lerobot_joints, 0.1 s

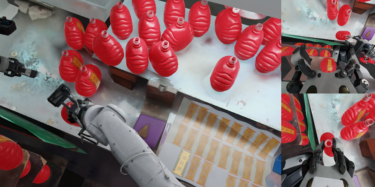R joints -31 -110 24 -45 -53 -12 38, 431 318 162, 24 73 -65, 95 -31 0, 24. L joints -36 -8 21 -99 -5 21 -77, 434 455 347, 30 3 -95, 9 -100 0, 119. Camera 197 -13 1037, 38 13 -92, 32 -95 0
{"right_j1.pos": -31.3, "right_j2.pos": -110.5, "right_j3.pos": 23.5, "right_j4.pos": -45.4, "right_j5.pos": -53.2, "right_j6.pos": -11.7, "right_j7.pos": 38.5, "right_grip.pos": 20, "left_j1.pos": -35.8, "left_j2.pos": -8.4, "left_j3.pos": 20.8, "left_j4.pos": -98.8, "left_j5.pos": -4.8, "left_j6.pos": 20.9, "left_j7.pos": -76.7, "left_grip.pos": 99}

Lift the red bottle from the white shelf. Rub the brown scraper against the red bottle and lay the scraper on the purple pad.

{"right_j1.pos": -31.3, "right_j2.pos": -111.3, "right_j3.pos": 23.2, "right_j4.pos": -44.1, "right_j5.pos": -53.4, "right_j6.pos": -11.8, "right_j7.pos": 37.5, "right_grip.pos": 0, "left_j1.pos": -35.9, "left_j2.pos": -8.2, "left_j3.pos": 20.8, "left_j4.pos": -98.9, "left_j5.pos": -4.7, "left_j6.pos": 20.9, "left_j7.pos": -76.7, "left_grip.pos": 100}
